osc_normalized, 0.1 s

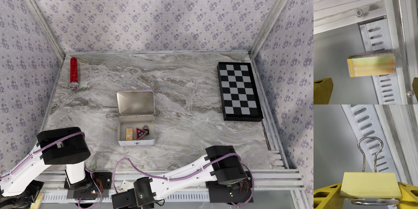R -87 63 64, 3 11 -99, 92 -39 -2, 51. L -85 499 58, 4 19 -98, 98 -21 0, 84. Camera -175 0 952, 51 1 -86, 0 -100 -1

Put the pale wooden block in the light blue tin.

[0.067, 0.014, 0.015, 0.014, 0.006, -0.059, 0.06, 0.002, 0.002, -0.029, -0.004, 0.002, 0.010, -0.84]
